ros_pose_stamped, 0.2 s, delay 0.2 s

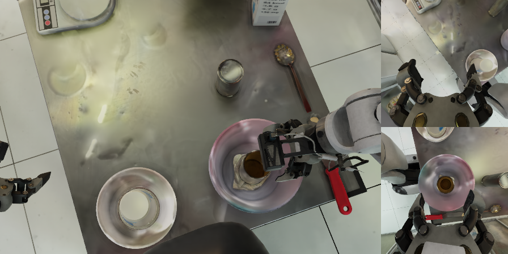R 301 -236 199, 10 57 -82, 98 -17 0, 100. L 440 262 252, 58 -40 -71, -57 -82 -1, 112. Camera 176 -8 1159, 24 -8 -97, -32 -95 0
right_pose: {position: {x: 0.3013, y: -0.2356, z: 0.1986}, orientation: {x: -0.731, y: -0.612, z: -0.230, w: 0.195}}
right_gripper: {position: 0.0996}
left_pose: {position: {x: 0.4396, y: 0.2619, z: 0.2516}, orientation: {x: 0.880, y: -0.279, z: 0.367, w: 0.113}}
left_gripper: {position: 0.1120}

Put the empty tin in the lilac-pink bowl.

finished: true
